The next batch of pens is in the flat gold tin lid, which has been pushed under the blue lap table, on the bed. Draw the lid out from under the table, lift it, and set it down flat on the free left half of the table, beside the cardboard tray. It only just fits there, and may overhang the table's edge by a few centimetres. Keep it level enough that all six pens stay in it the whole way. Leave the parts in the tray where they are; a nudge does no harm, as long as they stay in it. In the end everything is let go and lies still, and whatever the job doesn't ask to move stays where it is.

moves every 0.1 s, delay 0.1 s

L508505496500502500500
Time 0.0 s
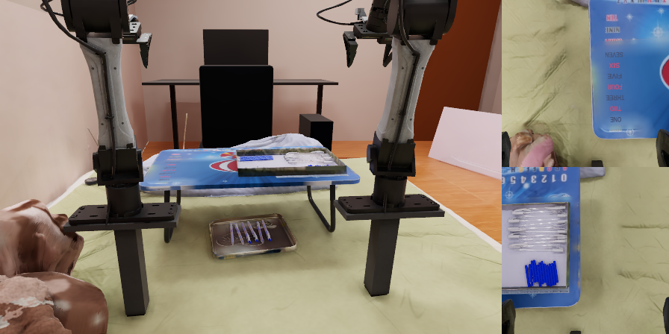C517 R577498482497589545600500507098 L418498470497589545600500508098

L517510493499503500500
L527515488500505500500
L532513488502505501500
L527510490504503501500
L526510492504502501495
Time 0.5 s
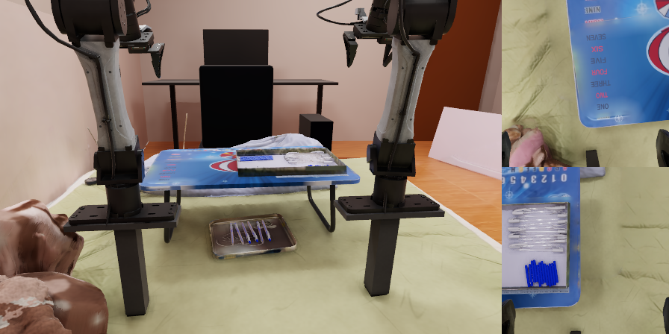C517 R577498482497589545600500507098 L430506464503592540600499497098

L526512493504502501495
L529515492503502501500
L520508496504500501500
L519508497504499501500
L522510496504499501500
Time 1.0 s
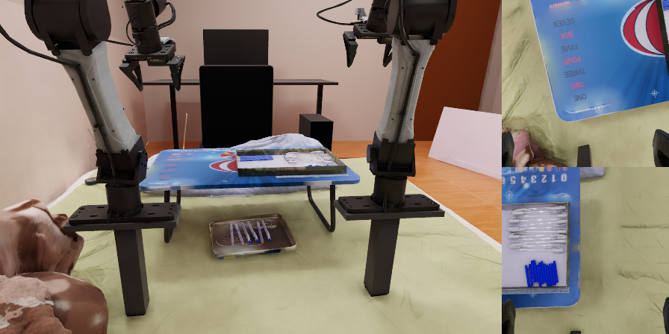C517 R577498482497589545600500507098 L442512460505592539599499490094

L529515492503502501500
L520509496504500500500
L518508497504499499495
L522509497505499499495
L531514492504502500500
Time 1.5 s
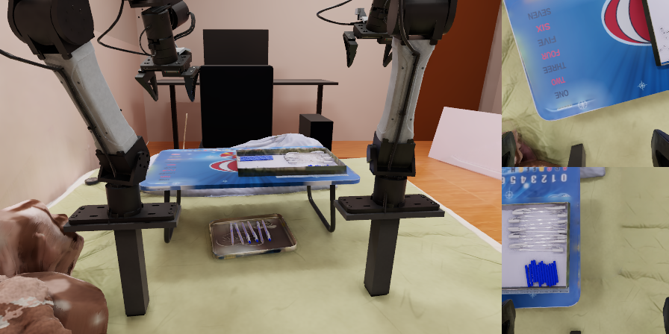C517 R577498482497589545600500507098 L453519455506593537598501482089

L522509496504500500500
L520509498504498499500
L523511498504498499500
L531516493503501499500
L523511497503500499500
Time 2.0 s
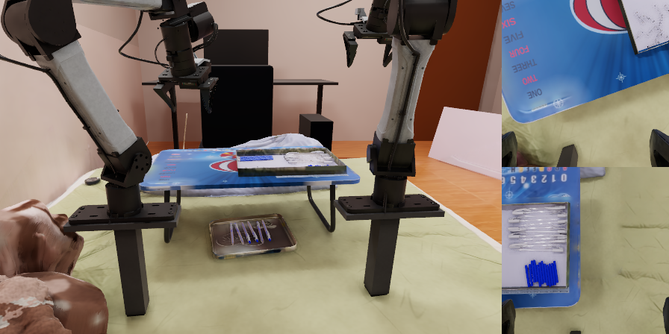C517 R577498482497589545600500507098 L465526450509593536596501473089

L522511499503498499500
L526513499503499499500
L533518494502502499500
L524513497
L524513498503499499493
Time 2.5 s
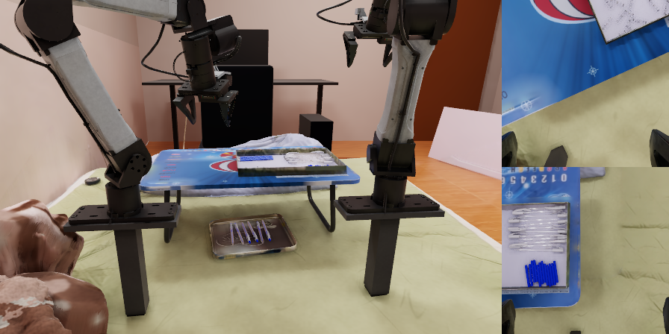C517 R577498482497589545600500507098 L476533445510594533594501466089

L527514498504500498493
L533521494503502499500
L524515498503500499500
L523516499503500498500
L526518498504500497500
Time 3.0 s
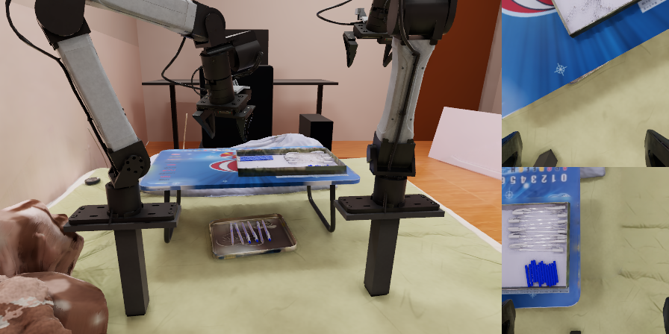C517 R577498482497589545600500507098 L486540442512594532592501462083

L530526495503502498500
L523519497503501498500
L522519500504500497500
L524522499504500496500
L527531496504501498500
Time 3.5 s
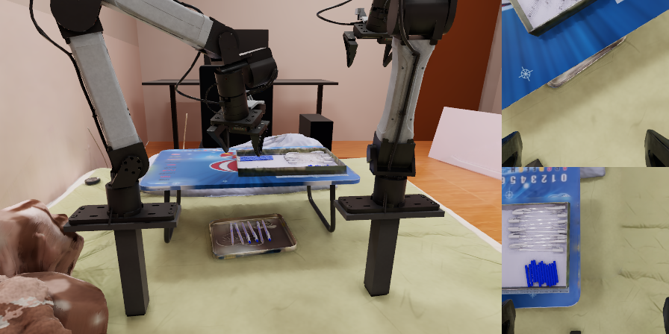C517 R577498482497589545600500507098 L494550438514594532591501458083

L521523498504501498500
L520522500504500496500
L520524502505499495500
L521534499505500496500
L516526500504500498500
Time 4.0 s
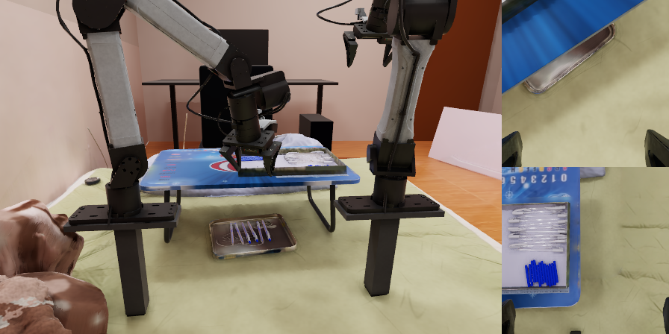C517 R577498482497589545600500507098 L501563435515594532589502454083

L516525502505499496500
L517527504505499494500
L515538501505499495500
L511528501505499497500
L513526503505498495500
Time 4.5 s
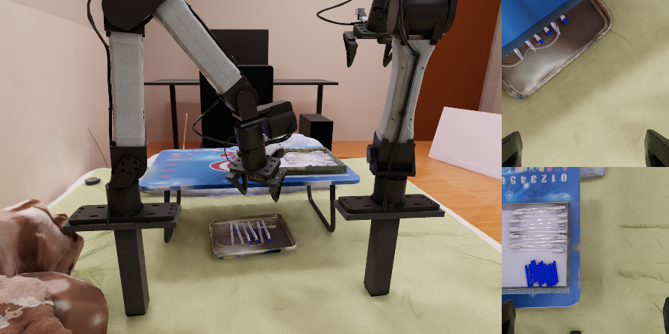C517 R577498482497589545600500507098 L504577433515594532588503452083

L514527505506498493500
L510538504506498495500
L506528504505498496500
L510526504506498494500
L514527505506498493500
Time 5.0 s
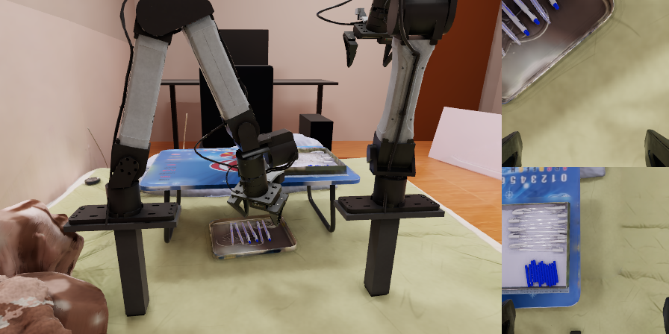C517 R577498482497589545600500507098 L505589432516593534588502452083

L511538504506498494500
L507528504505498496500
L509525505506498494500
L512524507506498493500
L510531506506498494500
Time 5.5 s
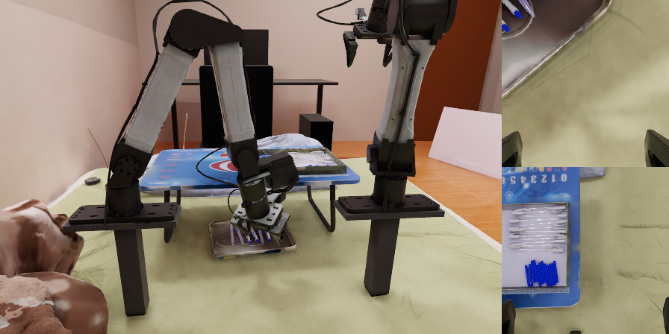C517 R577498482497589545600500507098 L507603431519591537588501452083

L506526506505498496500
L509518509505498495500
L511512513505498494500
L511511514505498495500
L508509513504499496500
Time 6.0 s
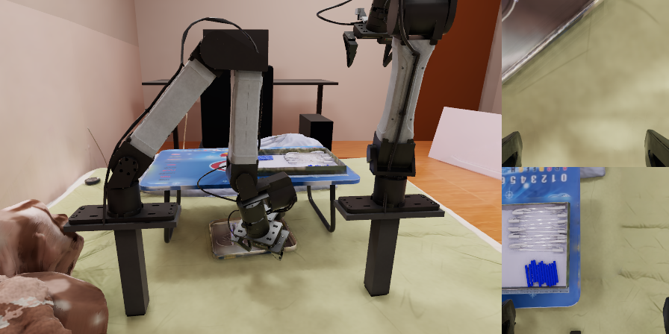C517 R577498482497589545600500507098 L507613432521590538588500452083

L506507514504499497500
L505507513504499498500
L504507511503499499500
L503508510503500499500
L502508511503500499500
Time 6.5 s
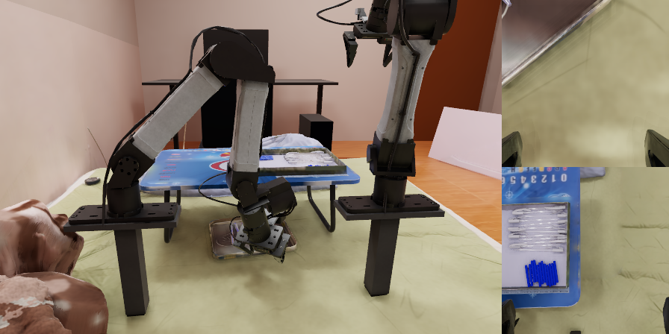C517 R577498482497589545600500507098 L508616434522589539588499453083

L501506509503500500500
L502503507
L503500506
L502500505
L501501505
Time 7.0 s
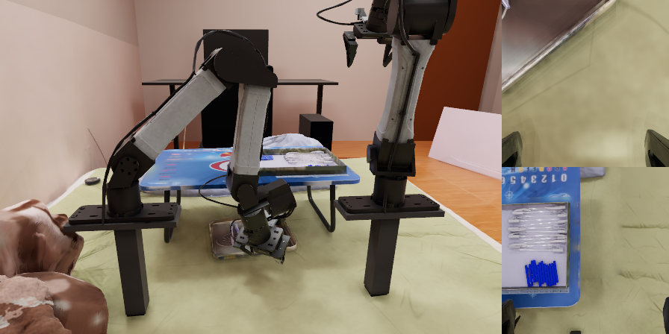C517 R577498482497589545600500507098 L508617435522589540588499453083

L501501505
L500501505
L499501504
L498500503
L499500502
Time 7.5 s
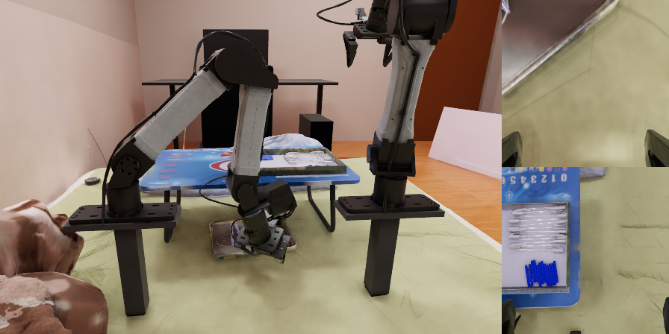C517 R577498482497589545600500507098 L509618436522588541588500453083

hold
hold
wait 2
L499501507
L499501514
L499502524
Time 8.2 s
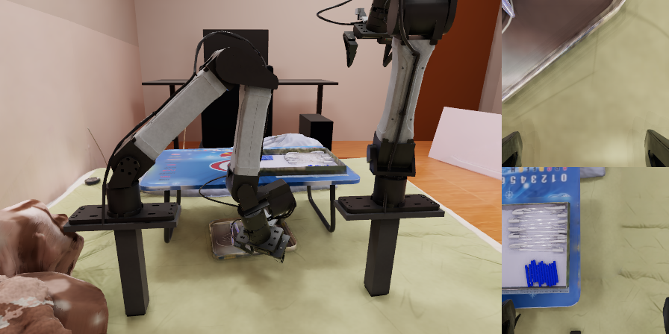C517 R577498482497589545600500507098 L508618439521588542589501454083

L501502526499500499500
L503502518
L506506511498503499500
L509509506498504499500
L510511506497504499500
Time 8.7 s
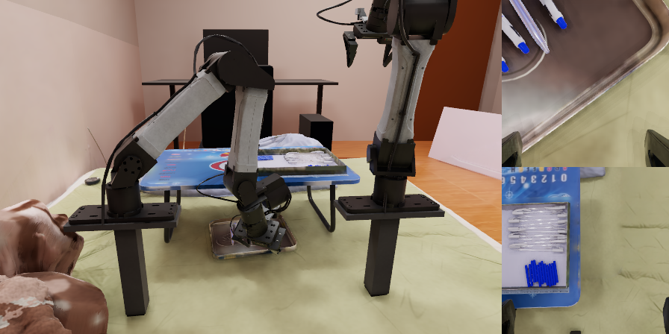C517 R577498482497589545600500507098 L507619448520587544590502456083

L508507503497503498500
L507505501497503498500
L508505500497503498500
L508507501497502498500
L508507502498502498500
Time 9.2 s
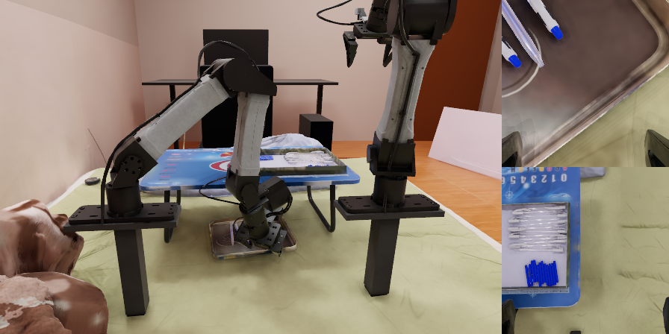C517 R577498482497589545600500507098 L508622451520588544589502455083

L508507501498502498500
L507506500497502498500
L507504499497502498500
L506502498497502498500
L505501497498502498500
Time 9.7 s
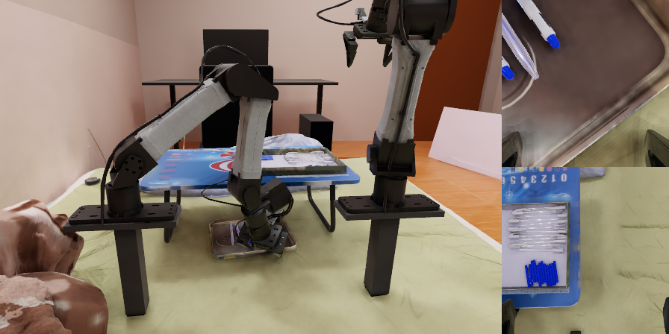C517 R577498482497589545600500507098 L509624453521587544589502455083

L504501496497502498500
L504501496497501499500
L504501496497501499500
L503501496
L501501496
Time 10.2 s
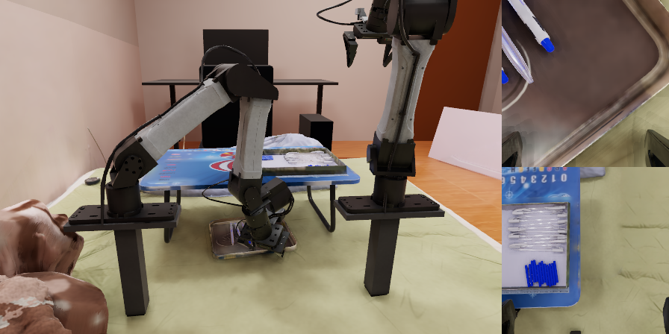C517 R577498482497589545600500507098 L510624453522588543589500454083

L499501497
L499501498
L499501498
hold
hold
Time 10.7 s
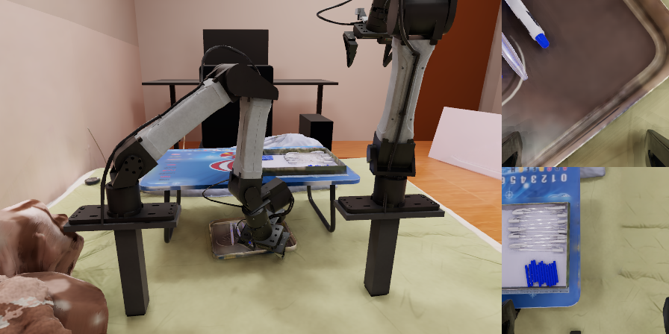C517 R577498482497589545600500507098 L510624452522588541589499454083

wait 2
L498499490499505501500
L495500479498510502500
L492500466494516504489
L493499458492521506489
L493499452489522508487
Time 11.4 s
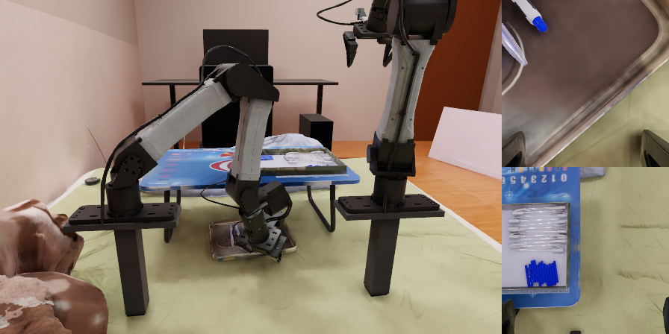C517 R577498482497589545600500507098 L508625445522590537584502445072

L493499448489523509492
L493499456490519507495
L491499455490519508492
L490499454490519509492
L491499459491516508500
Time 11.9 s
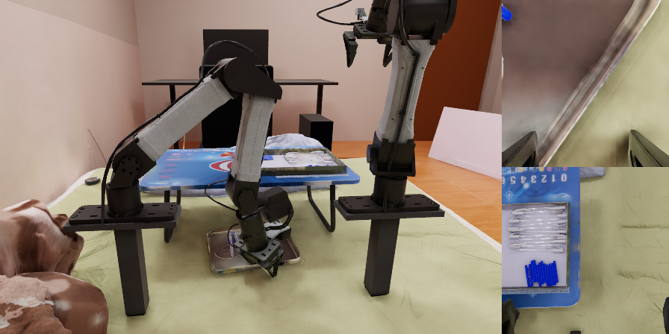C517 R577498482497589545600500507098 L506625430521595523569503427058

L490499456491517509491
L488499454491518511492
L488499460491516510500
L489499456491517511492
L488499455491518512492
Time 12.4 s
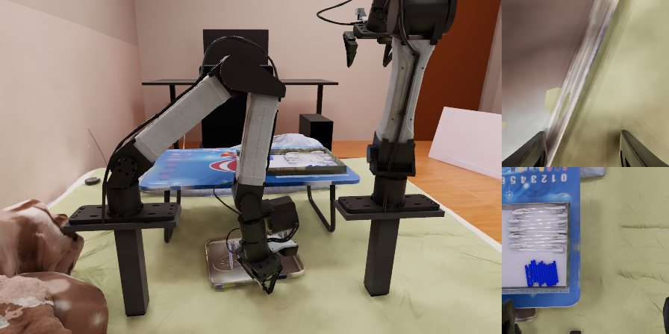C517 R577498482497589545600500507098 L505626416514598513552504415046

L490499462492515510495
L488499457492517512492
L486499456492517513492
L487499463493514512500
L486499464495517510491
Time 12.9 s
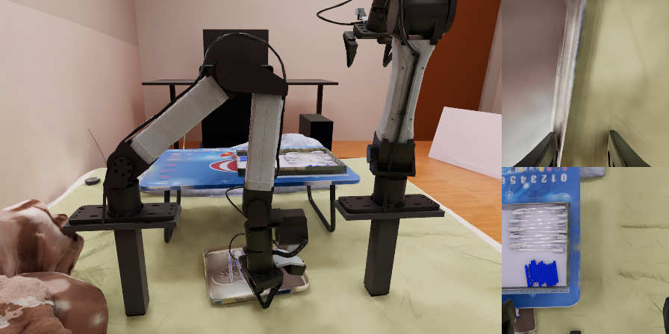C517 R577498482497589545600500507098 L504626400504600505532503405035

L483500468497518510491
L484500474498517508492
L487501478498515506500
L489501488499510504476
L491501495499506504478
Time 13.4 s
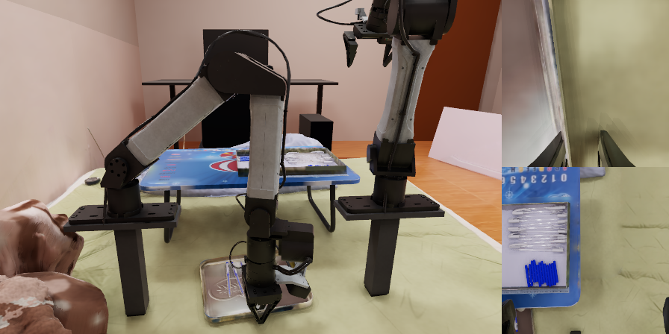C517 R577498482497589545600500507098 L502626390499600503514503401007

L494501498499503503493
L494501501500502503500
L494501501500502502500
L494501501500502502500
L494495501500502502499
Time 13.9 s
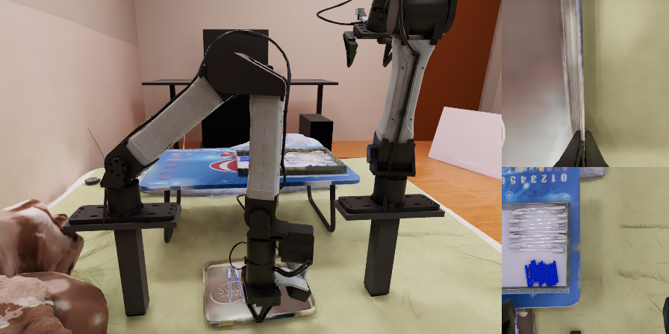C517 R577498482497589545600500507098 L502626390499600501513501401002

L494489501
L495475501
L495461501500502501499
L500453500500503499499
L505451500499503497499
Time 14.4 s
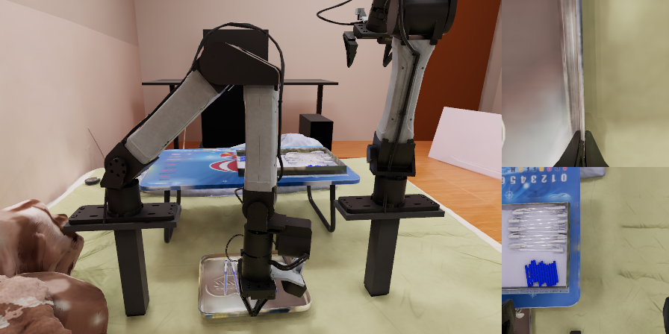C517 R577498482497589545600500507098 L499618390496600501510501401002

L504467500500502498499
L499481501
L496492502
L498494502
L501494501
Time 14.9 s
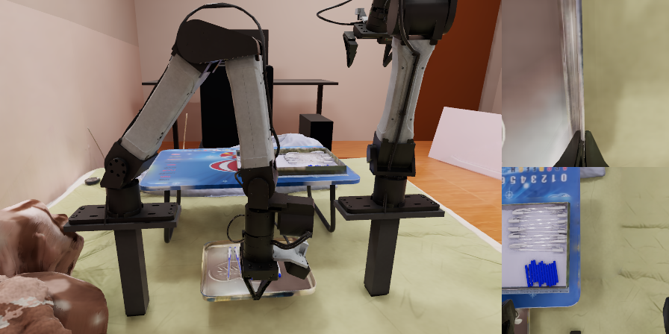C517 R577498482497589545600500507098 L499611389496600500508501400002

L502494501
L503494501
L504495501
L505496500
L503498501
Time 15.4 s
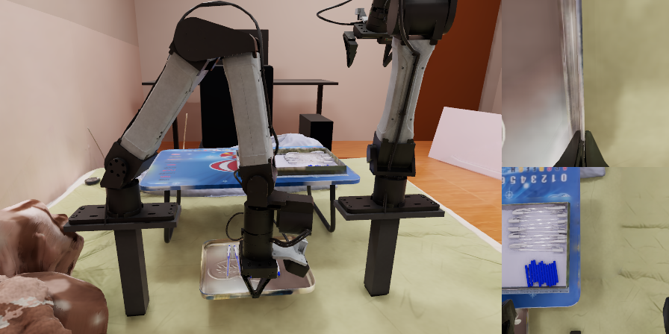C517 R577498482497589545600500507098 L500610389497600500508500400002

hold
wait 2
L501490501
L501479501
L502461501
L500449502
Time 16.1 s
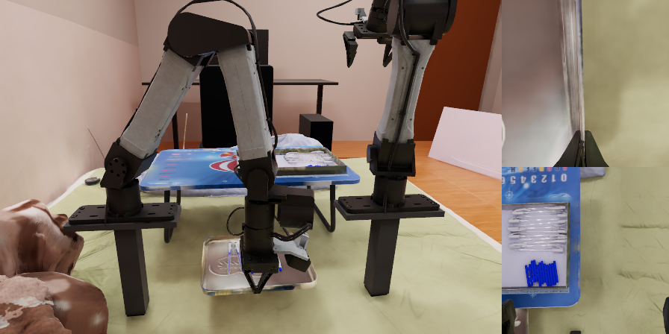C517 R577498482497589545600500507098 L501606389499600500508500400002

L497439502
L496433503
L495430503501499504499
L494430503501499505499
L488431508501499506499
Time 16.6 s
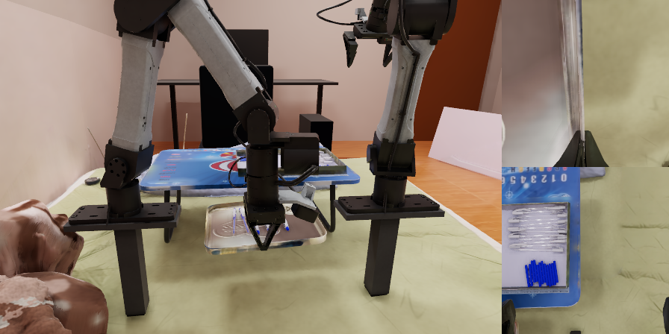C517 R577498482497589545600500507098 L504576389504600499508499400002

L484432512501499506499
L473442526501500507499
L464451538501501506499
L460471542501501506499
L462486539501503506499
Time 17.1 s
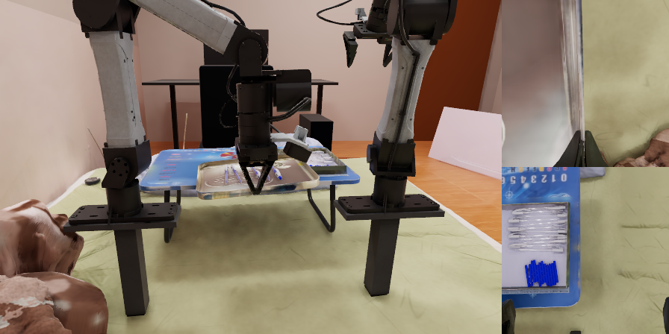C517 R577498482497589545600500507098 L497553399503600499513499401002

L465499535501504506499
L475504524500505505499
L478503525500505503499
L479502527500505501499
L476503534500504500499
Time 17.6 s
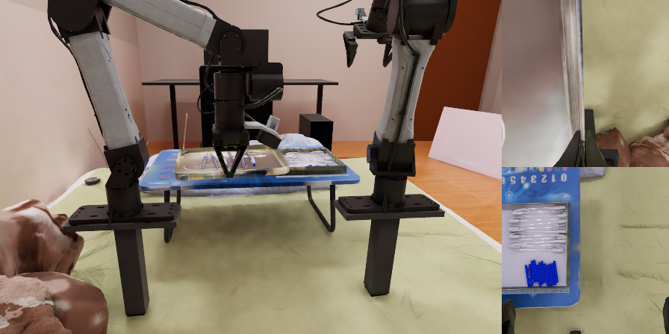C517 R577498482497589545600500507098 L485552411499600499512500401002

L482503525500505500499
L482503525500506500499
L482503527499506500499
L478503533499505500499
L484502525499505500499
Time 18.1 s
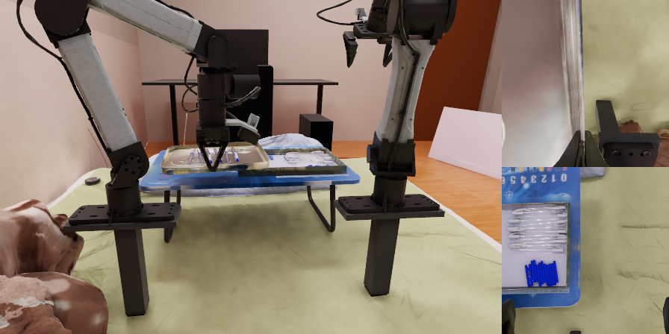C517 R577498482497589545600500507098 L475553423499600499514499401002

L484503524499507500499
L482503527499507499499
L478503533499505499499
L485502525500506499499
L487503525500507498499
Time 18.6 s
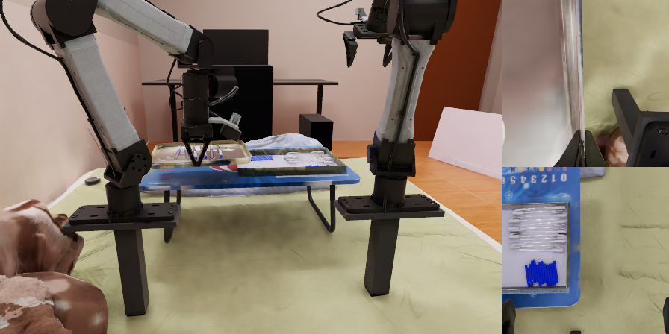C517 R577498482497589545600500507098 L464553434498600498515499401002

L486503529500507498499
L481504537500505498499
L489504531500506498499
L492504534501507497499
L493505540503507496499
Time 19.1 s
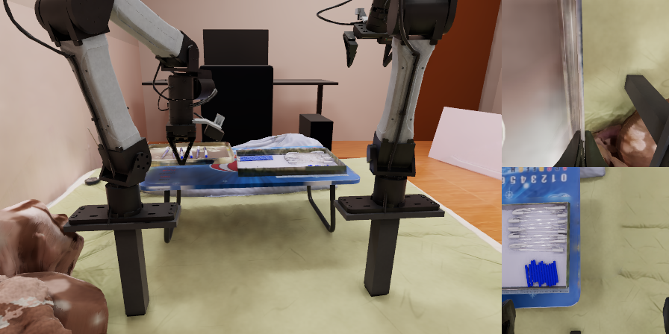C517 R577498482497589545600500507098 L455555442496600495512496401002

L489507547503505495499
L495505537503505495499
L504512530504505495499
L510517525504505496499
L510522523503503496499
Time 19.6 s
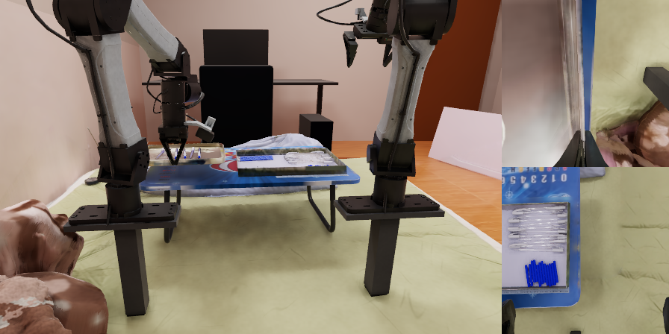C517 R577498482497589545600500507098 L450559452497600496511496401002

L509524519502502496499
L508518515502502496499
L507516513502501496499
L508514512502501496499
L507515509501500497499
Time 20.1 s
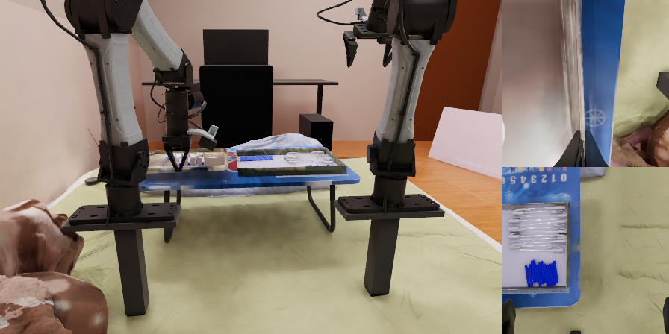C517 R577498482497589545600500507098 L451565455497600497508497400002

L507515508501500497499
L507515508501500497499
L507514508501500497499
L507513508501500497499
L507510507501500497499
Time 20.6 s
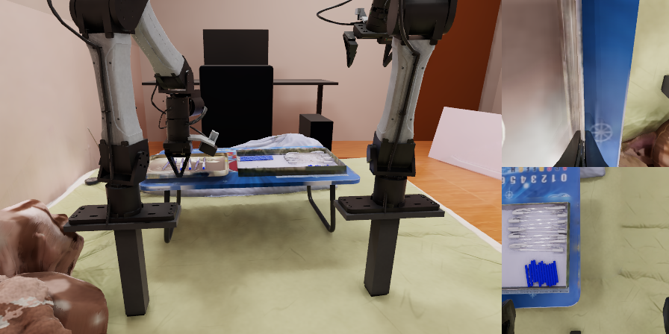C517 R577498482497589545600500507098 L451569455497600497508497400002

L506508506501500497499
L506506505500500497499
L506506505
L506506505
L506505505
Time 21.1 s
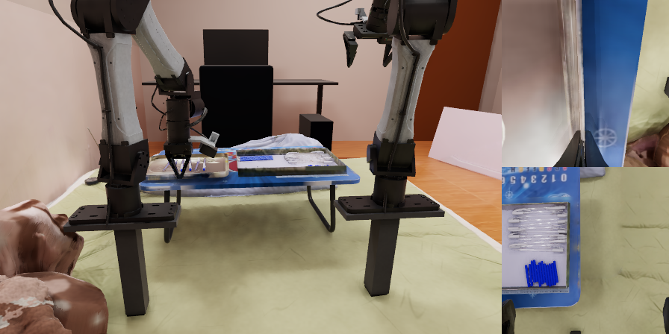C517 R577498482497589545600500507098 L451569456497600498508498400002

L506504503500500497499
L506502500499500497499
L505501499498500497499
L505501499498500497499
L505501499499500497499
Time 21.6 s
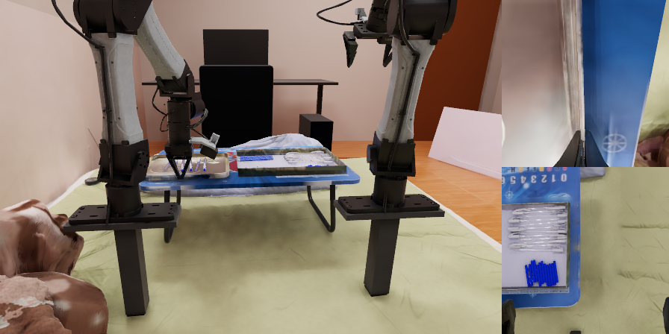C517 R577498482497589545600500507098 L451570458497600499509500400002

L504501497499500497499
L504501497499500497499
L504501497499500497499
L504501497499500497499
L504501497499500497499
L504501497499500497499
L504501497
L503501497
L502501497
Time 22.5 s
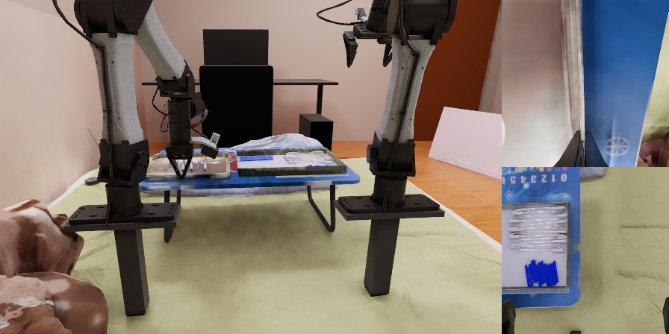C517 R577498482497589545600500507098 L452570458499600500509500400002

L502501497
L502501497
L501501496499501499521
L501501496498501499521
L497500498499501502515
L493499502501500505500
